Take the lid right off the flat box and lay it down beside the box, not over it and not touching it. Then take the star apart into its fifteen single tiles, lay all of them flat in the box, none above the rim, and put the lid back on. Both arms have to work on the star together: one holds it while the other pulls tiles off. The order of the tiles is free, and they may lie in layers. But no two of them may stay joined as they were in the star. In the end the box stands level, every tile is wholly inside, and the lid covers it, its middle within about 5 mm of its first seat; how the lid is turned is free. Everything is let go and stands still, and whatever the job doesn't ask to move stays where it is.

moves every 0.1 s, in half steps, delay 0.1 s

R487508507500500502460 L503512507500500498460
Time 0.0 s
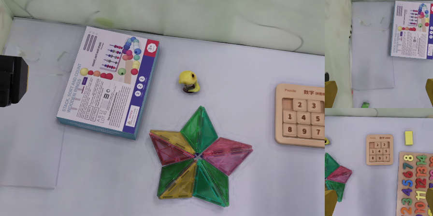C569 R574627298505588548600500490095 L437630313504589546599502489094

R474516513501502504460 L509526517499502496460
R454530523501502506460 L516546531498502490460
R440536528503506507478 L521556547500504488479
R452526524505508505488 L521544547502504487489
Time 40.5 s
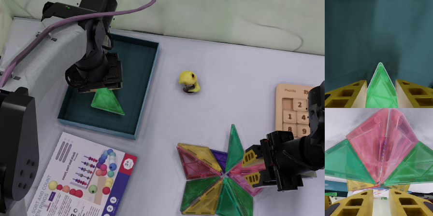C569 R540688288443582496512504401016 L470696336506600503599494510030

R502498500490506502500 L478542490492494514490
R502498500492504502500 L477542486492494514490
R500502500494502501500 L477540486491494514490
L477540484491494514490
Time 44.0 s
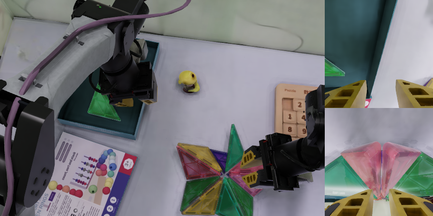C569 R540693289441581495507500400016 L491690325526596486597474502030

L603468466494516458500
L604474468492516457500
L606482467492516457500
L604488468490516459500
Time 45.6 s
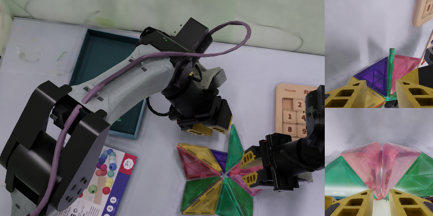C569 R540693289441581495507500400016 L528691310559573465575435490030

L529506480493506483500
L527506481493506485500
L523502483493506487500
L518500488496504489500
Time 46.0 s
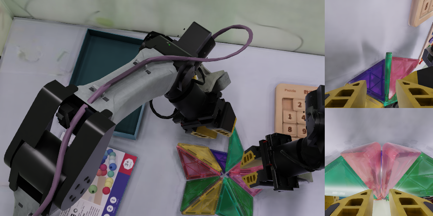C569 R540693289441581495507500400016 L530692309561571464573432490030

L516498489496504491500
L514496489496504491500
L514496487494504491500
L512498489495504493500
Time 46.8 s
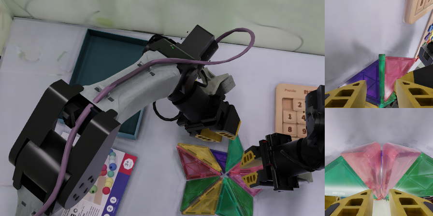C569 R540693289441581495507500400017 L532692307563567461569429491030

hold
hold
L505506493
L508512488502498500500
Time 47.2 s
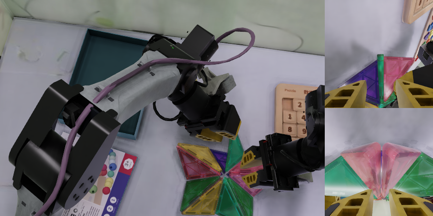C569 R540693289441581495507500400017 L532692307563566461569428490030

L511514486
L512508489504496499500
L516498499506496497500
L517496505506496497500
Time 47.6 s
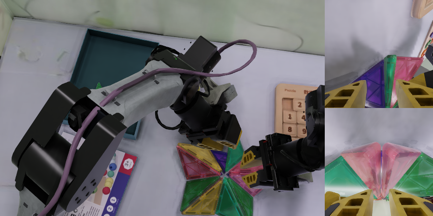C569 R540693289441581495507500400017 L534696304563566460569428489030

L515496503
L513496502
L509498504500494502491
L507498507500494502491
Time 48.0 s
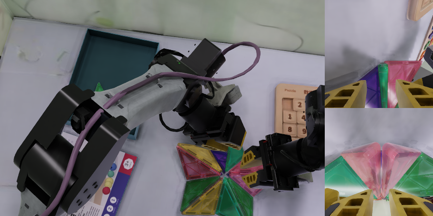C569 R540693289441581495507500400017 L536696304564566461568427488028

L505498507500496502495
L503498507
L503498507
L503498507
L503498507
L503498507
L503498507
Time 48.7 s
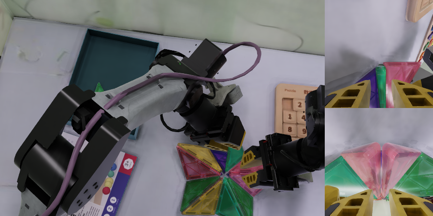C569 R540693289441581495507500400017 L536696304564566461568427489022

L501498506
L501500504
hold
hold
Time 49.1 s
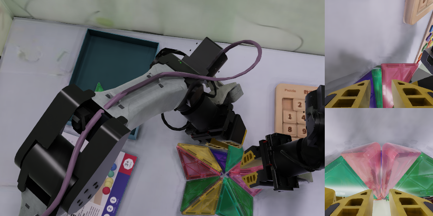C569 R540693289441581495507500400017 L537696304565566462568427490022

hold
hold
hold
hold
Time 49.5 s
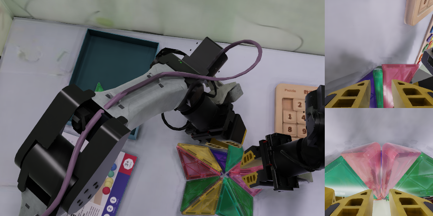C569 R540693289441581495507500400017 L537696305564566462568428490022

hold
hold
L500500500500500500479
L500500500500500500479
L500500500500500500494
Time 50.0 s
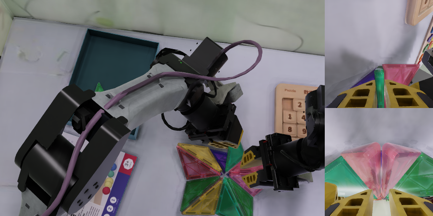C569 R540693289441581495507500400017 L536696305564567462569428490006

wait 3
L506498497
L509496492
L511496492
L509496492
L509496492
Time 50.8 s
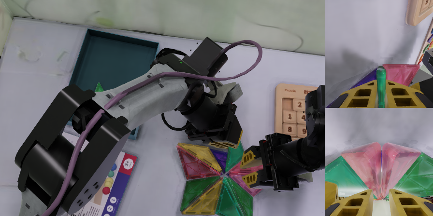C569 R540693289441581495507500400017 L536696305564567462569428490004

L509494492
L509496492
L509496492
L509496492
L509496494
L509496492
L513488493
L519480492
L519480492
L517480493
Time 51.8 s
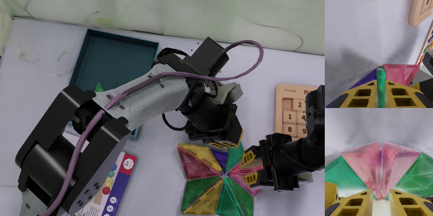C569 R540693289441581495507500400017 L537696305563568462570429490004

L517480493
L517480493501500494497
L515480493499502494497
L517480493501502494497
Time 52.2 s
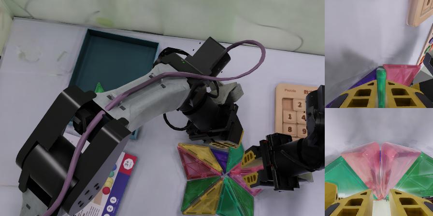C569 R541693289441581495507500400017 L537696305563569463571430490004

L517480493501502494497
L515482493501502494497
L515482493500502492497
L519476494500502492497
L521470494500502492497
L521470494500502492497
L521472494500502492497
L521472494500502492497
L521472494498502492497
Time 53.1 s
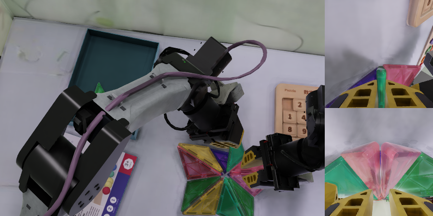C569 R541693289442581495507500400017 L537696305562570463572431490004

L521472494498502490497
L521472494498502490497
L521472494498502488497
L521472494498502490497
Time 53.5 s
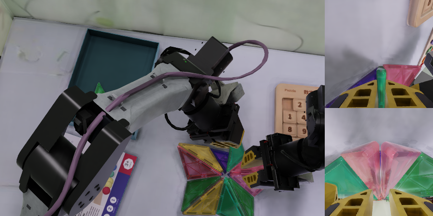C569 R541693289442581496507500400017 L537696305561570463572432489004

L519472504498502490497
L519470513498502488497
L519470513498502488497
L516468517499500486497
L512468520499500486497
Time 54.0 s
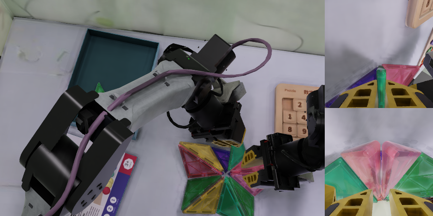C569 R541693289442581496507500400017 L538695305560571463573433489004

L509470523499500486497
L503472526500502488497
R497500496 L490488524497500494497
L483498518
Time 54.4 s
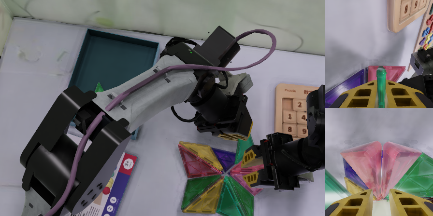C569 R541693289441581496507500400017 L541691307563568463570429488004

L485498515
L484498513
L484500511
L484502511
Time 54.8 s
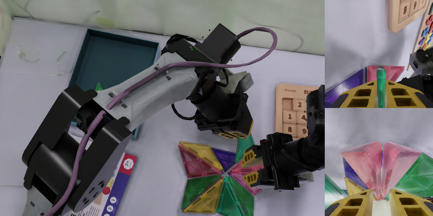C569 R541693289442581496507500400017 L540690308563568463570429488004

L484502511
L486504511
L491504508
L496504501
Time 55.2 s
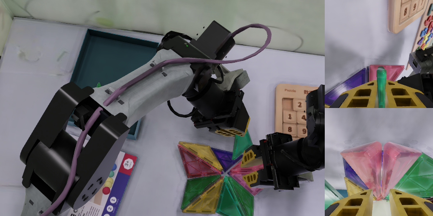C569 R541693289442581496507500400017 L539690309564567462569428490004

hold
hold
hold
hold
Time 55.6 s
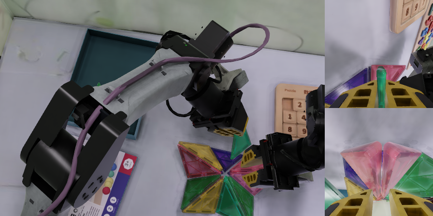C569 R541693289442581496507500400017 L538690309564567462569428490004

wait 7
R500486500 L489490508502492500497
R500470502 L479480516502484502497
R500454500 L459462530505470503497
R500438498 L442436550509458502497
R497436505525478503490 L430420571515448501497
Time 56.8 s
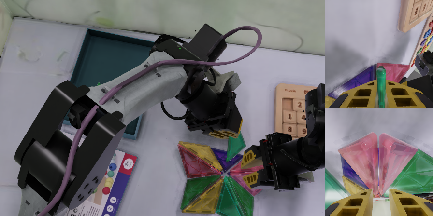C569 R541690288442581494508498400017 L533690310565567466571430498004

R491442508548454507490 L426420580516444501497
R482458514567432509495 L422436580515442503497
R476468523578420511500 L419450577511442506497
R471478528584414514500 L417460577512440508497
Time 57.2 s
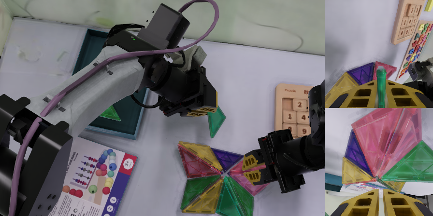C569 R540686288442582497528516405004 L523680319571569486570430512004

R470482534589412515500 L413464578512440508497
R470486536591412517500 L412468580514440508497
R469486539593410518500 L410470583513440506497
R467488539593410518500 L408480583515440505497
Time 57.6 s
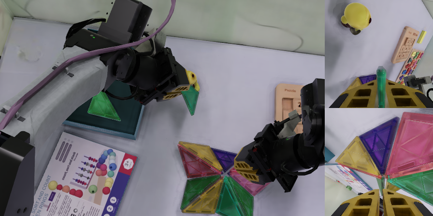C569 R536686292438579501564551443003 L508676330569572509566432532004

R467492539593408518500 L406484582516438507497
R466496537591408519500 L406492582516438507497
R466496537592408521500 L404496584518438507497
R467492539592410521500 L405504586518438507497
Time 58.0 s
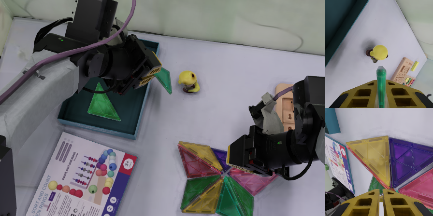C569 R532687295434575501575566490003 L496678339562574527559434546004

R467488541594410522500 L404510584520438506497
R468486545596410522500 L414516580520440506497
R468486547598408524500 L421524575520442506497
R472492542596410524500 L439524563517450505497
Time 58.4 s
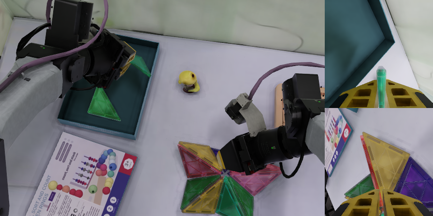C569 R528690298429571497562564546003 L483683347550575544547434558004

R475496538594410522500 L451528552515456505497
R481490530571436521500 L467536541513468504497
R485482527548462517500 L478542535511478504497
R488476523529482515500 L486542535511486502497
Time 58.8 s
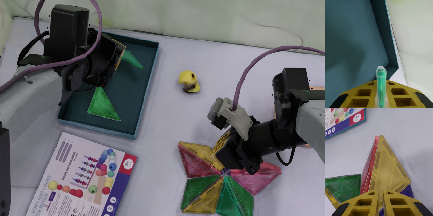C569 R525692300427568493533544584003 L478689352541574554539433563004

R490476522519492515500 L495540536511488502497
R490476522515496513500 L496526533511490502497
R490476522513498514500 L498516529511490502497
R492480520510500510500 L492502524509492502497
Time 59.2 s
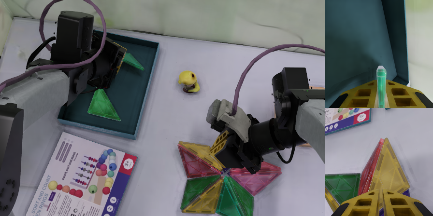C569 R524691301426567494526537589003 L478696355539573555537432563004

R496486513505500507500 L492500520509492502497
R499492506 L493500516507492503497
R500496502 L493498516507492503497
L492500514505492503497
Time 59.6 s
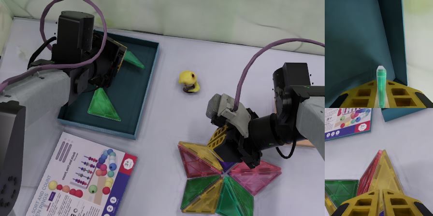C569 R523689303423564496524535591003 L478696356539573556537431563004

R502502498 L492500514505494503497
R502502498 L494498511505494503497
R501502496 L496498509504496501497
R501502496 L497500505
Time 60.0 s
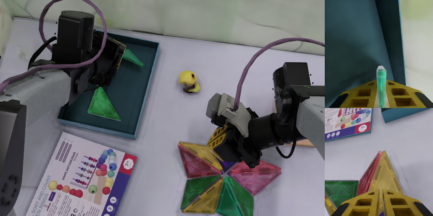C569 R523689303423564496524535591003 L477696357537572559536431563004

R502502498
hold
hold
hold
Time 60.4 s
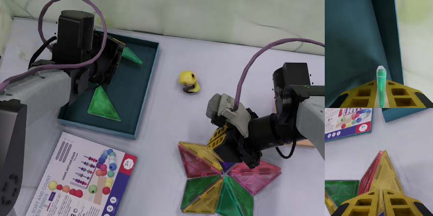C569 R523689303423564495524536590003 L477696358536571560535430562004

L501502496
L501502496
L501502496
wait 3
R504512499502500500500 L501498504
R506522497504500499500 L502498508
R507530497 L501498506
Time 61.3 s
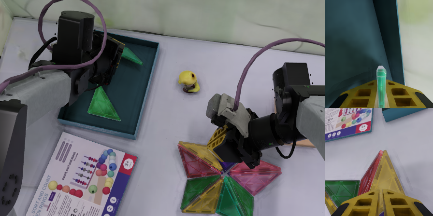C569 R523689303423564495524536590003 L477696358536571560535430562004

R507534497 L501498504
R507530497 L501500504498500500514
R507526497 L501500504498500500513
R506518497 L498494498498500500510
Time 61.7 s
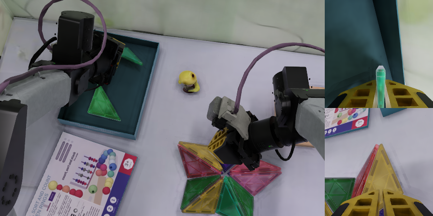C569 R524693303423564495524536590003 L477696358536572560535430562011

R504514497 L495490493
R503512495 L489482486
R503512495 L486474478
R503512493 L482454473
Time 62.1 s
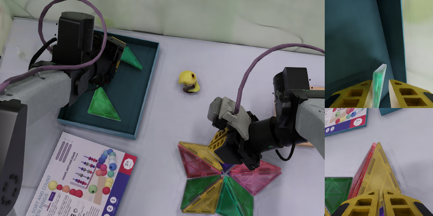C569 R524693303423564496524535590003 L476697356536573558536432564016

R503512493 L483434475
R503508495 L490432471506504501534
R502504500 L495446462505506503534
L510470439503510506517
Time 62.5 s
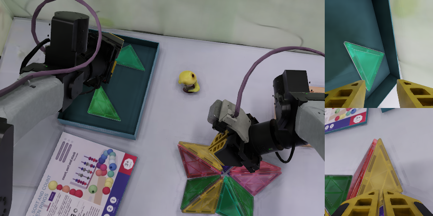C569 R524694302423564496524534591003 L475689352536571560536430561049

L524482424502514510500
L526484434504512509500
L531480437506514509500
L529478439510512510500
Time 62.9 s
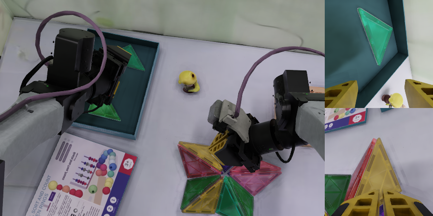C569 R524695302424564496524534591003 L480688342539572557541431560050

L533482428510512510500
L527482448510510508500
L525480452512508508500
L527480450512506508500
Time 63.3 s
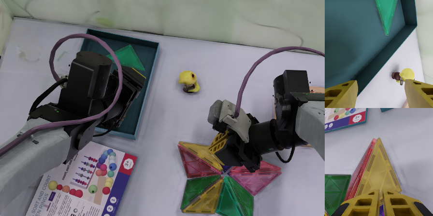C569 R524695302424564496524534591003 L486688330540573555548432555050

L530482435512508510500
L527480450509506506500
L523482453509504506500
L522488447510504508500
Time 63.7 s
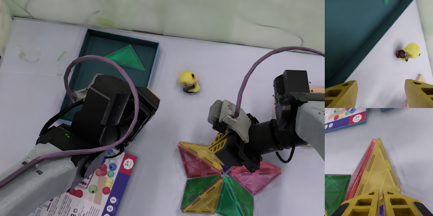C569 R524695302424564496524534591003 L492687320542572555555432548050

L527492431508506511500
L522490447507504507500
L519490453507500507500
L521494449506500509500
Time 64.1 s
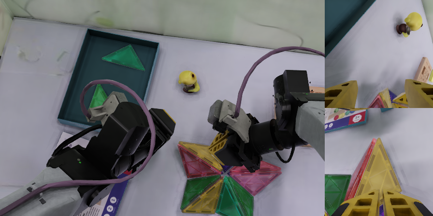C569 R524695302424564496524534591003 L499687309544572554560432541050

L523496442506502509500
L514496457505500507500
L506498470505496507500
L506500476505496507500
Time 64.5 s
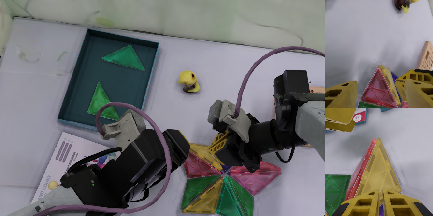C569 R524695302424564496524534591003 L505687300545572553564433537050

L508500476505498507500
L506502478503498507500
L501504485503496507500
L497506493503494506500
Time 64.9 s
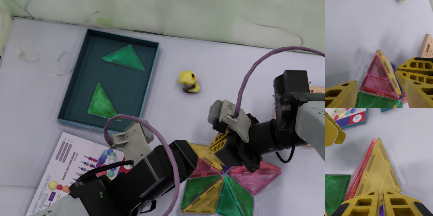C569 R524695302424564496524534591003 L508687296545571554566433534050

L496508499501496506500
L498512502501496506500
L503512504503498506500
L507510503503498506500
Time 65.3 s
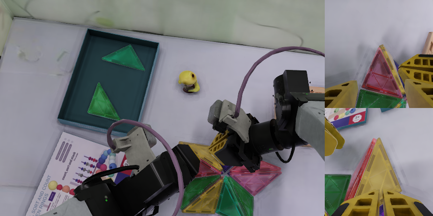C569 R524695302424564496524534591003 L509689294543573554568435534050

L509504504
L505498507
L504492509506498499500
L502488510506498499500
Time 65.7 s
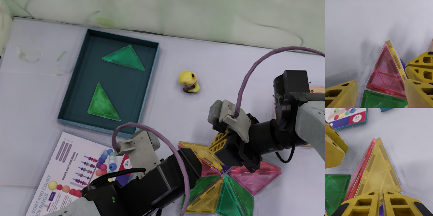C569 R524695302424564496524534591003 L509692294542574553569436534050

L502488510506498499500
L500490508
L500492508
L499492506
